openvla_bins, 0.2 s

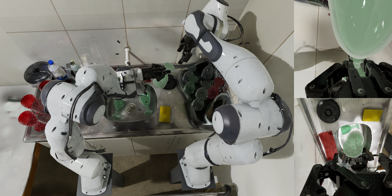R 177 -225 991, -36 48 80, -3 85 -52, 88. L 126 -169 1081, 97 -19 16, -25 -77 59, 21. Camera 1174, 0 -46 -89

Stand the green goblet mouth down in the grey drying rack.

124 128 128 129 121 120 255 136 120 116 150 133 133 1
